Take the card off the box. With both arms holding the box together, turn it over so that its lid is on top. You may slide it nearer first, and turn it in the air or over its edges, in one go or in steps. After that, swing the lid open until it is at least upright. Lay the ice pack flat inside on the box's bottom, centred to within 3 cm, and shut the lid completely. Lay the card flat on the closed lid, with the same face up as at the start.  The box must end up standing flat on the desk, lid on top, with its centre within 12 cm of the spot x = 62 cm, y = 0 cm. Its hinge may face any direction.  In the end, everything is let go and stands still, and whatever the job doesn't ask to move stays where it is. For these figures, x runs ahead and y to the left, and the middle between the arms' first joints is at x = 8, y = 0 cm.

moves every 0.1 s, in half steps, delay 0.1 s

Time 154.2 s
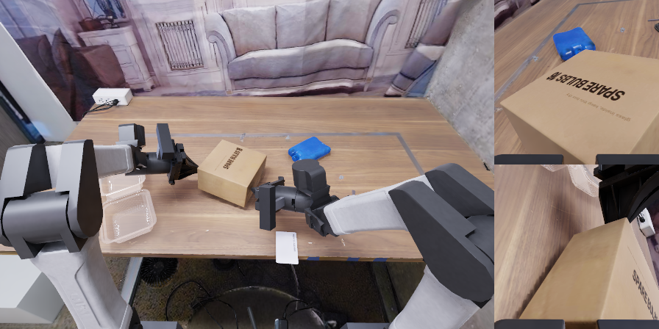C545 R506640362416535541501424566000 L471637378587532537533516407000

R478390496426520546500 L524416476431484469500
R477388494411526553500 L524416476420482466500
R475386490397528559500 L526412475414480464500
R475396488392530563500 L524424479410478465500
R474408482392528565500 L524448479406476463500
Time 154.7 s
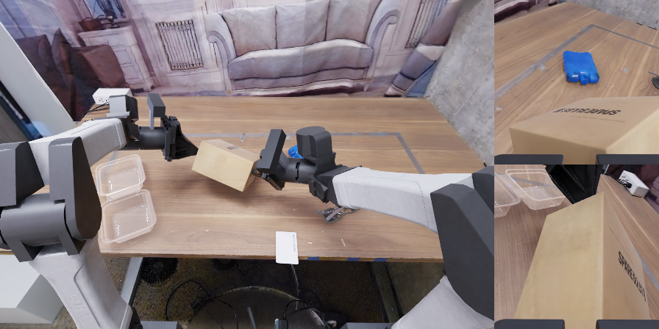C545 R507627366418536544535471589000 L471620380587531537545479413000

R474434481390526565500 L524486479398472464500
R474454482390526565500 L522512482392470465500
R475466492388526565500 L521520490392468467500
R476466496388526565500 L522516498394468468500
R476460502400524562500 L522512504405468473500
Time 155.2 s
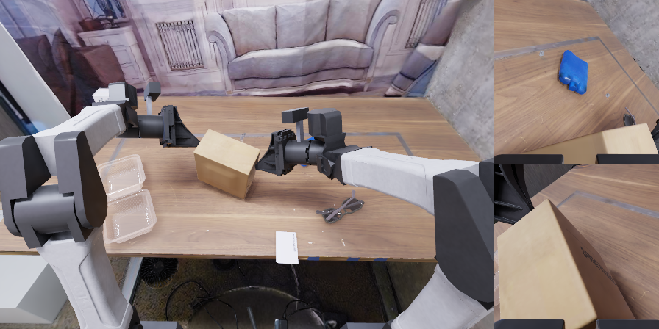C545 R509624367417536543556546568000 L473617381587534536550432445000

R479454508411524559500 L523510510415470476500
R483458516429522549500 L526518518430472479500
R488464525444520544500 L529524527442474482500
R492474537457518536500 L532536539452476485500
R494486543465516534500 L537546549461478488500
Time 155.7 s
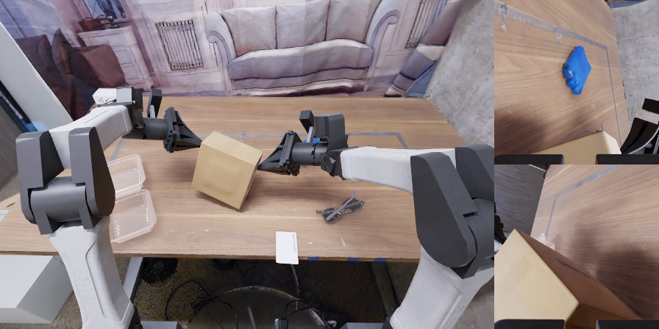C545 R511627369417537542547586518000 L475619384586537536543411488000

R498500544473512527500 L540560554469484491500
R500514542480508520500 L544568554473488495500
R502520540495502509500 L546568554486492497500
R502524540508498501500 L547562552494496499500
R502528540525494489500 L549558551506500501500
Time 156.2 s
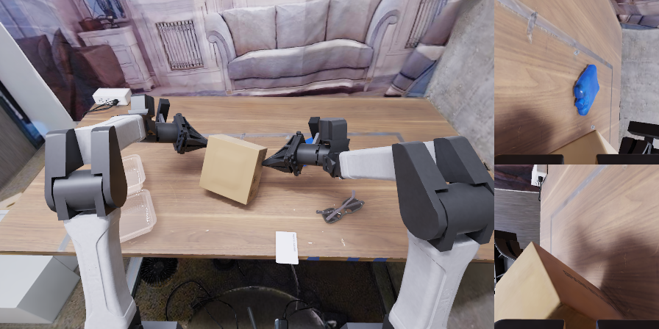C545 R514631378418534545537593498000 L479628394584537539539408504000

R500534536536492480500 L549564551512502503500
R497540530543490472500 L545568546517504504500
R495536531551492469500 L541564544520504504500
R493530529557490466500 L536556539525506508500
R489528527561488466500 L534552537527508509500
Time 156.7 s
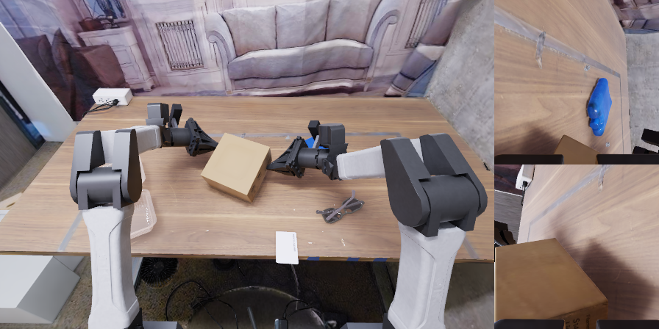C545 R518642383422538550549586511000 L484639403584535542540408496000

R486532521563486464500 L531552533531510513500
R483538516562484460500 L529554531534510515500
R483530512559484462500 L527548527532510517500
R483520512555484462500 L523538528532512517500
R498502500549482467500 L508518535530512515500
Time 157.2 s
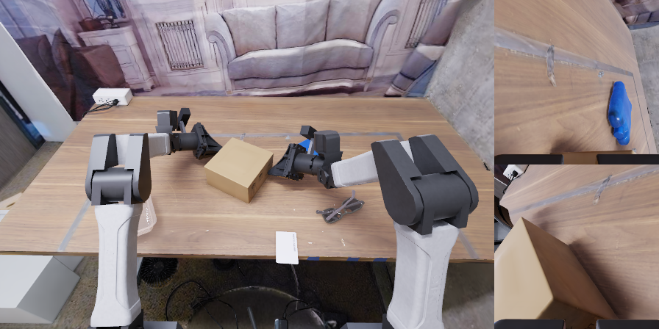C545 R520650386428539557565566537000 L487648408584534543545413480000

R512496483541484470500 L492514539526510516500
R527486469534484475500 L476510537517508512500
R531464471532486481500 L457504532513504511500
R523448492529490489500 L464506520507502507500
R512450503523492494500 L469514509
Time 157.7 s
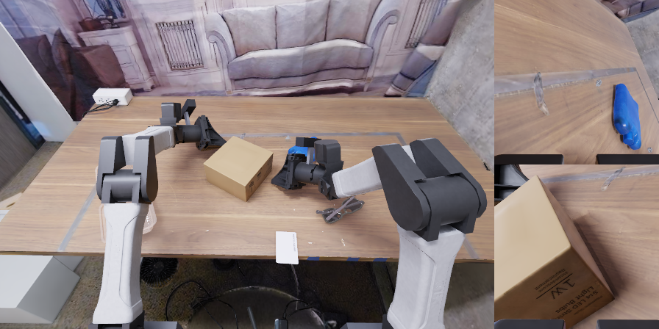C545 R523654380429541557570548552000 L487646414585532542549421463000

R498462504516492496500 L476520502
R494472499512492499500 L484522502
R492472499510492499500 L486520503
R492472499508494501500 L486518505
R492472499508494501500 L487518507
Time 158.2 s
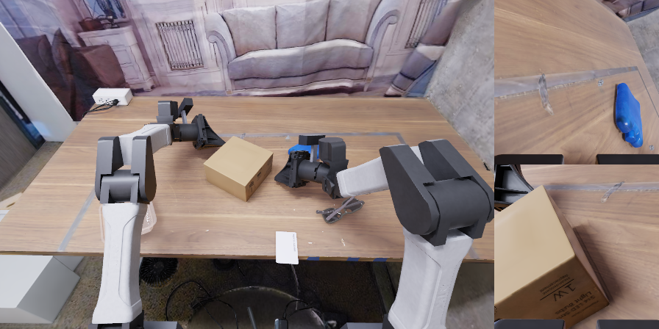C545 R525652381430540559571544555000 L485646414585533542549421463000

R492472499508494501500 L489514507
R492472499508494501500 L488508505
R492472499508494501500 L491500507
R492472499508494501500 L493498507
R494474499508494501500 L493496507
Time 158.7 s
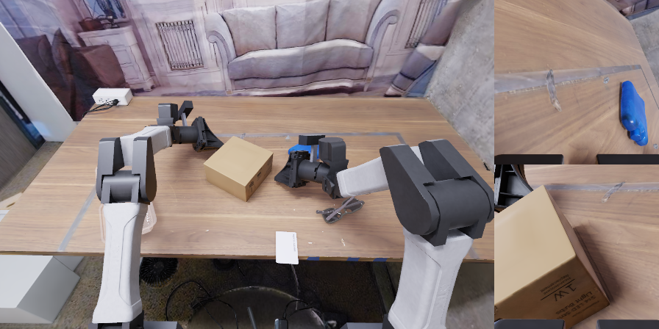C545 R524652381429540559571544556000 L485649414584534541550421464000

R494478499506496501500 L493498507
R496488498 L493498507
R496496498 L493496507
L493496507
L493498507
L493498507
L493498507
L493498507
R493478491502508496515 L490494503511504509500
R488460481503520494515 L488492499518510516500
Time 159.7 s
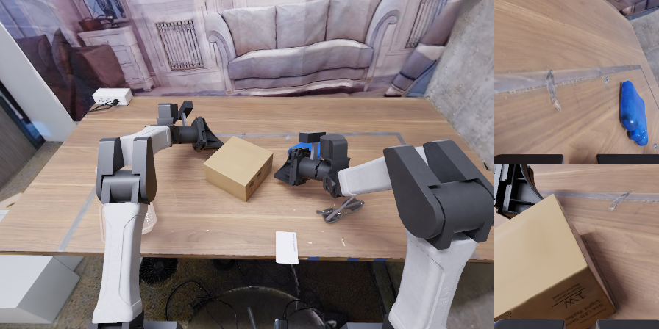C545 R524648381428538559570542558000 L485649414584534541550421464000

R479428468505544487514 L483486490537526532500
R470408461506566483500 L478482478551538547500
R475420468506588479500 L473480467569554565500
R490442481504606478500 L470480457582564580500
R513494507498616476500 L467476449591572589500
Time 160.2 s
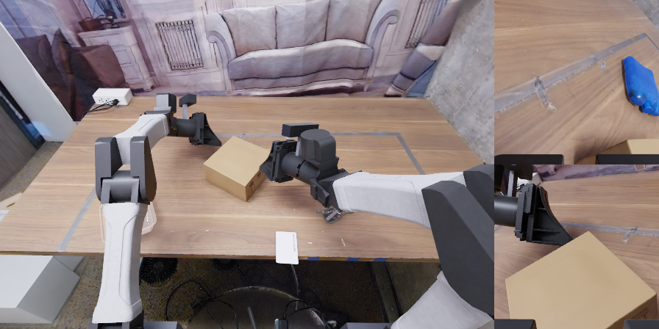C545 R512628372445534577583532545016 L481646413584542536554448434000

R531528527493618473500 L464464445598576595500
R541532544496604476500 L471450451595574589500
R543534544498586478500 L474448458591570583500
R545538528498560482500 L475458474573554567500
R538538514497538488500 L474472484558540553500
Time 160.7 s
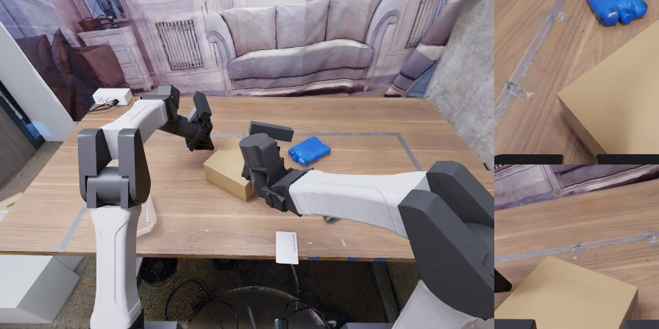C545 R508627374494536593598521498016 L476641403572563529527513405000

R529544507497524492500 L485484493538524536500
R517548506497516494500 L496486498524512524500
R511558507495510494500 L512482503518506514500
R509564505495508494500 L526476501515502509500
R508558503498506496500 L526472501515502507500
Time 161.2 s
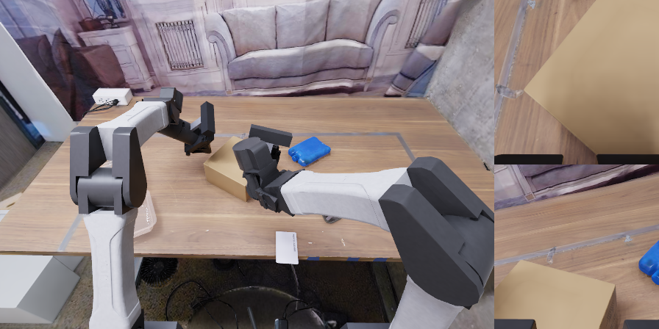C545 R511631376505536593598518488016 L475643401566570529510530405000

R506552503498506496500 L524468502513500505500
R506540503498506498500 L513466505513498505500
R505530506500506498500 L504466504511496505500
R501528506498506498500 L502468502511496505500
R499530506498506496500 L504470498508496503500
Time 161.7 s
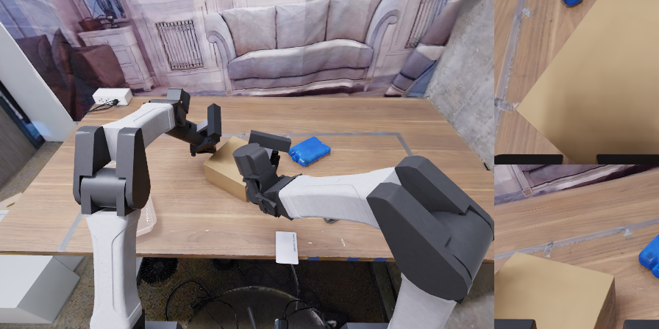C545 R511634376505536593598518488016 L478643401565570530507533406000

R489528509496506496500 L510472497508496503500
R481522514498506496500 L514472495508496503500
R479520514496506496500 L516472494508496503500
R479518512496506496500 L514470497508496503500
R483510510496504496500 L512470497506496501500
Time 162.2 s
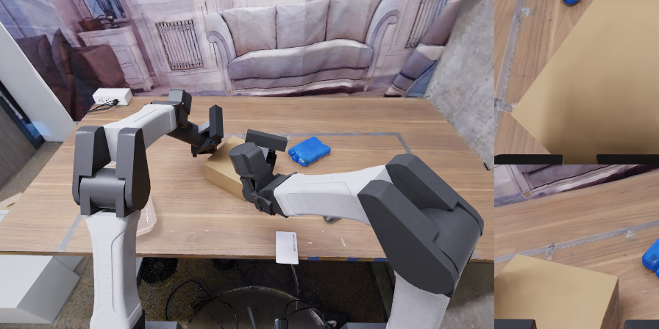C545 R509635377507535593597518486016 L479644401564570531508534406000

R485504508 L514470495
R485492508498502502500 L515470492
R485482508 L515470492
R483468508503502506500 L515470492
R483456508503502510500 L515470492
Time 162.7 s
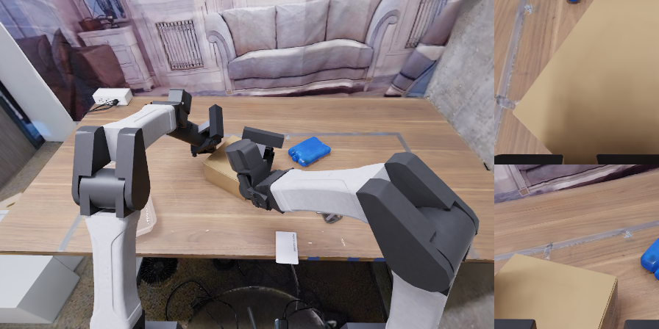C545 R509634378509537593598515485016 L478644401564570532509534407000

R477440512505502512500 L515470492
R471424515508502515500 L515472492
R464412520512500517500 L515478492
R456408522512500521500 L515490492
R452414523512498521500 L515502490498504496500
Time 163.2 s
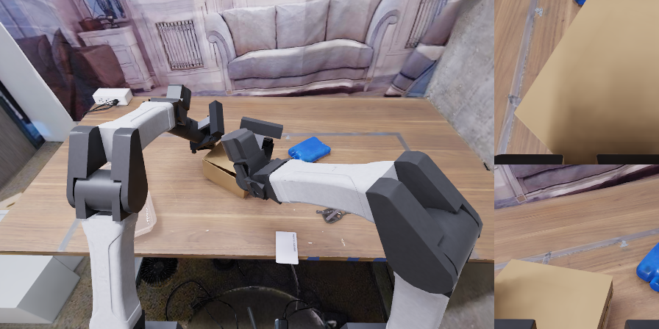C545 R509627379512537592597514482016 L478639402561570536510539408000

R446420522512496523500 L517510486494506497500
R442432520510494523500 L520510484493506495500
R441446516508492521500 L522508484493508493500
R459462512503496512500 L496508480493504495500
R477484512 L466508477494500497500
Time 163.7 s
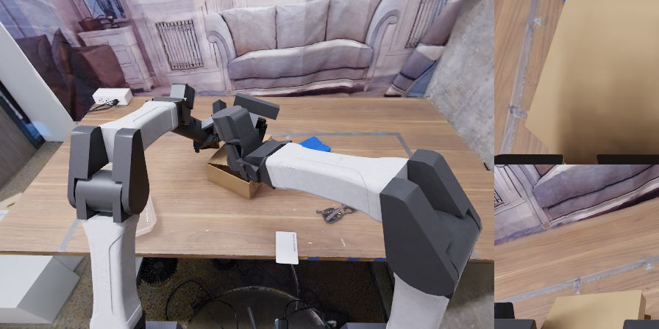C545 R501612383506530595596526486016 L481638401563569535508539408000

R502498500 L428502465494498499500
R519506490494502497500 L401498458
R546512475491502495500 L379492454
R569504463491502495500 L375490452
R575496464493502495500 L399494458
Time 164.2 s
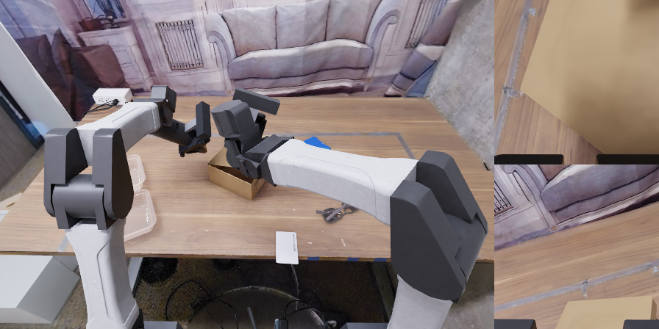C545 R502609381504531595596526487016 L469636394564569535511537408000

R566492473 L426500463498506502500
R539500486 L459508476498508500500
R520514494495502494500 L478512484498506500500
R508520501495502494500 L487512489
R506522501495502494500 L487512493
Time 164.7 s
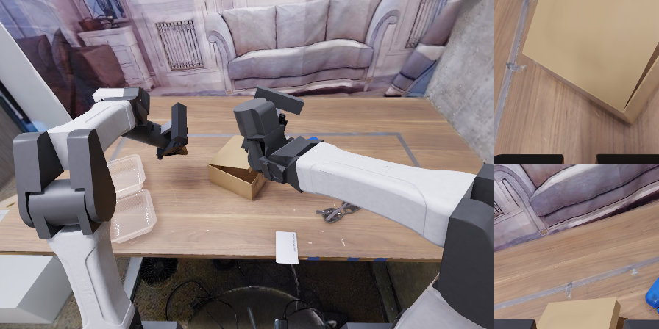C545 R510605376505531595595527487016 L458634390564569535510537408000

R506522501495502494500 L485510495
R506522501495502494500 L486508497
R506522501495502494500 L486506497
R506522501495502494500 L486506497
R506520501495502494500 L486506497
R506518501496502496500 L486508497
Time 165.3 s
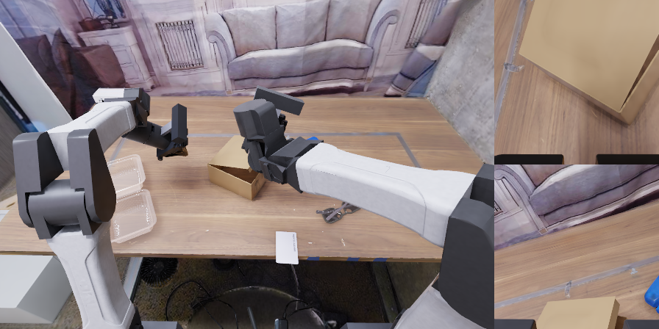C545 R511606376505531595595527487016 L459634389564569534510537408000

R504516502 L486508497
R504516502 L488508497
R504516502 L490508497
R504516502 L490508497
R504516502 L490508497
R504516502 L490508497
R504516502 L490508497
R504514502 L490508497
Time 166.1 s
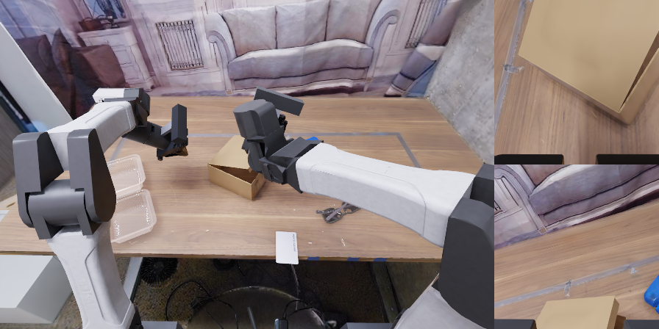C545 R511606376505531595596526487016 L459634389564569534509537408000

R504514502 L490508497
R504510502 L492506499
R502506502 L494506499
R502504502 L498504500
R500504502 L498504500
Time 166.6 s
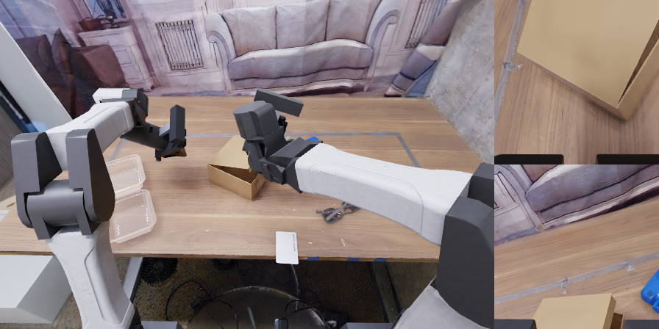C545 R511608376505532594596525486016 L458635389564569534509537408000

hold
R500504502
hold
hold
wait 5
R506512501506484497484 L498498496498496496500
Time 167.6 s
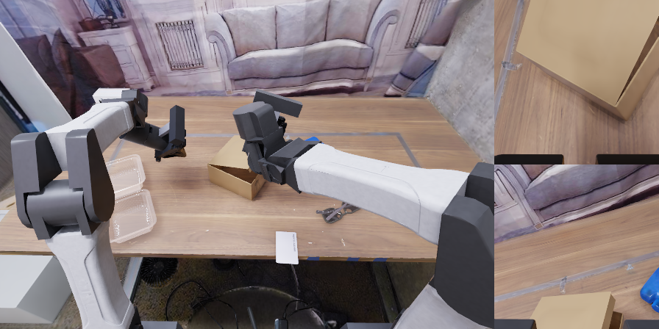C545 R511608376506533594596524486016 L457635389564569534509537407000

R512526503512468495484 L495492488495490490500
R522556502523432488500 L487480473492478481500
R520550504537402486500 L480466460489468471500
R509530509551376491500 L475442450490458461500
R489508513564362494500 L473426452493450454500
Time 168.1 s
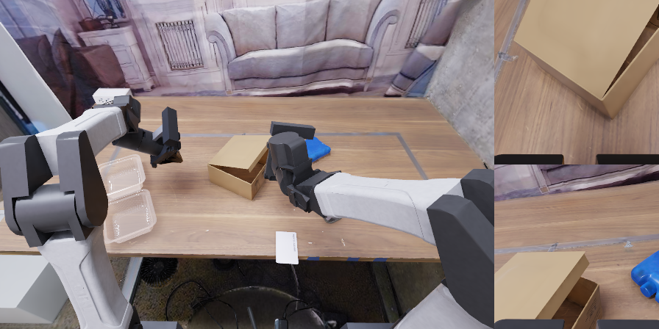C545 R523631375485537592598515510000 L455635383566566535521529407000

R465478514566372497500 L473422452493446450500
R450476503560386496500 L475426452489446449500
R429462497548416497500 L480434458489450451500
R418450500538444500500 L482440462489454453500
R405442516530464503500 L489452471492464463500
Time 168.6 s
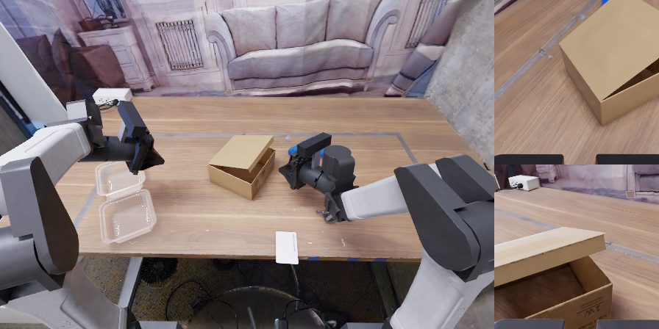C545 R525640378437522575577508563000 L447623371567550555558511419000

R401438534526478503500 L494462482493472471500
R411428539520486502500 L500474496498484480500
R425422538514494503500 L502484502499492488500
R437408536510498501500 L502492504499496494500
R439402534 L502494502
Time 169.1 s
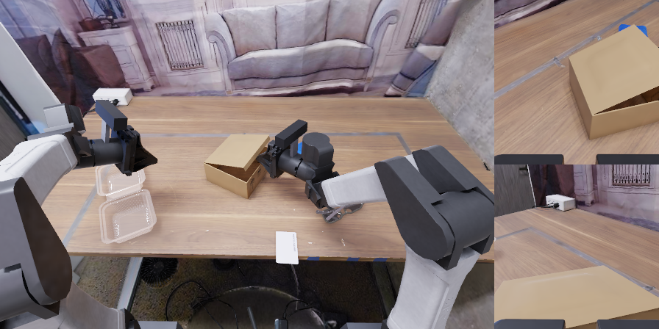C545 R509630384427513567568503573000 L446618367565543562569499428000

R435406535 L500494502
R427408535 L500494504
R421424536 L500494504
R419448538 L500494504
R421486536494500497500 L500494504
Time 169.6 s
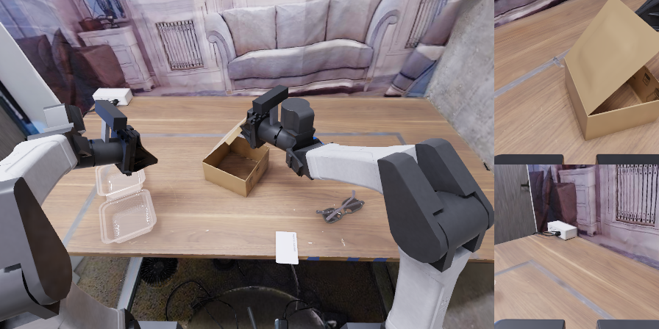C545 R495611393427509568568499573000 L446618367565543562570498428000

R423508536491500495500 L500494504
R425514534492502497500 L500494504
R425508534494502497500 L500496502
R436498526
R448490519
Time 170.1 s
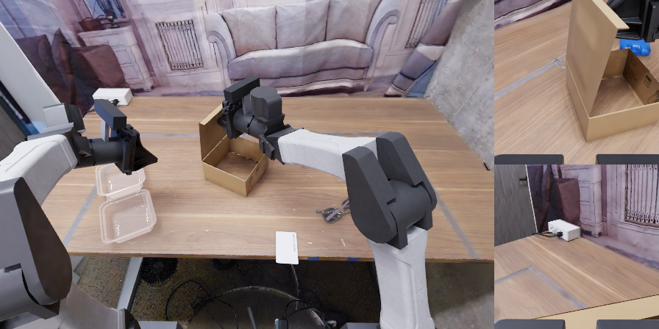C545 R481612401428513568568500573000 L446618368565543563570498429000

R469488507
R480490502
R488488497
R488488497
R486486497
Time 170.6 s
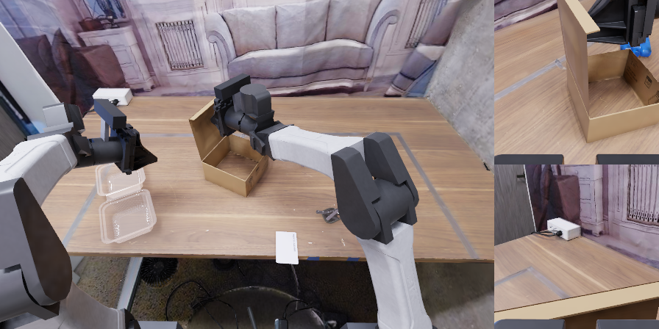C545 R477612403429515568569500572000 L446617368565542563570498429000

R486486497
R486484497
R486486497
R486484497
R486484497
R486484497
R486484497
R486484497
R488486497
R490490499
R494496499
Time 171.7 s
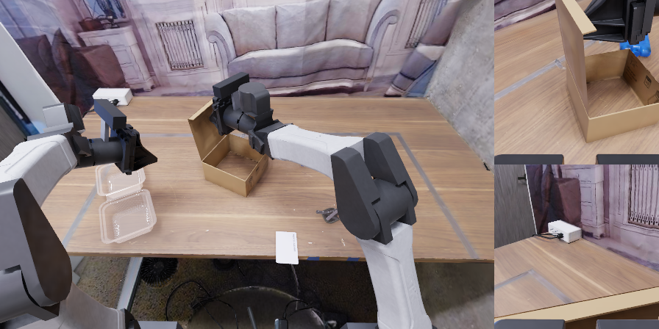C545 R476611403428514568569500572000 L446617368565543563570498429000

hold
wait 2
R490498503500498502500
R483498508
R477498510500496500500
R475500509
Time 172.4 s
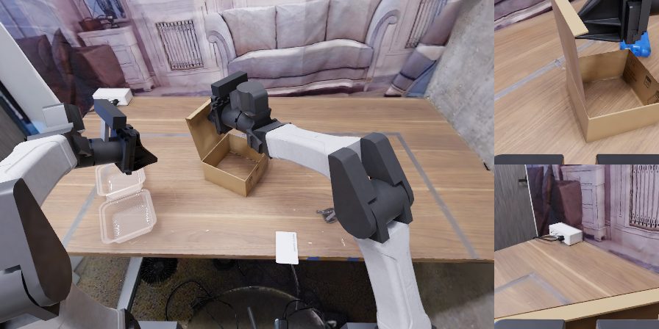C545 R475611404428513568569501573000 L446617368565543563570498429000

R484500504
R492502501
R524492479
R552482461496500496500
R605462425491502493500
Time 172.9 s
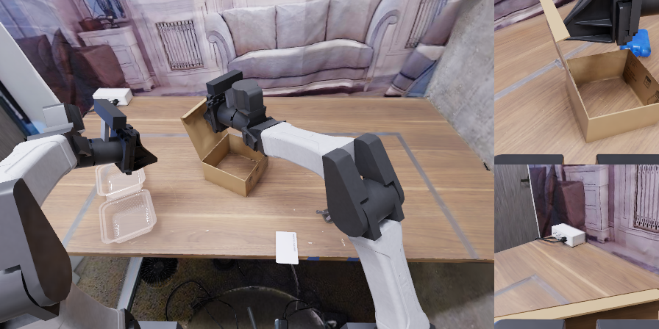C545 R473612404427515567568501573000 L446617368565543563570498429000

R649418403493504493500
R680388410495506490500
R688384427497506490500
R677438460490506483540
R667512481476504476540
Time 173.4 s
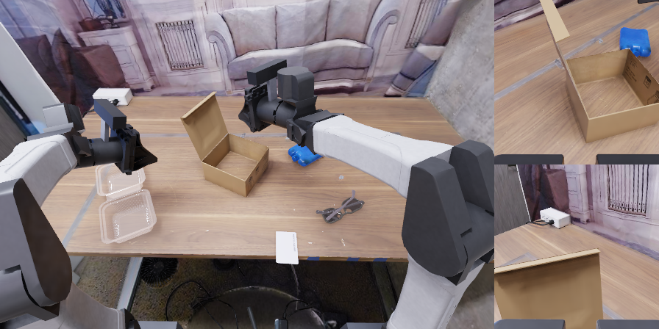C545 R502598391433522571573502569004 L446617368565543563570498429000

R660584508463504470540
R659610522457502468540
R652612537461502470527
R647612542465500471516
R626608536469498475500
